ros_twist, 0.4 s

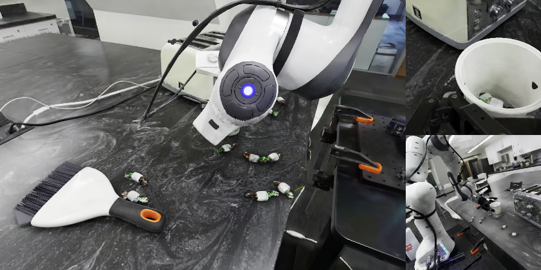R 480 58 75, 33 -78 -53, -91 -41 3, 77. Camera 305 581 385, 35 -73 -59, -90 -43 0

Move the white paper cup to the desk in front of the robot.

twist: {linear: {x: -0.052, y: -0.040, z: -0.004}, angular: {x: 0.00, y: 0.01, z: -0.08}}
gripper: {position: 0.078}
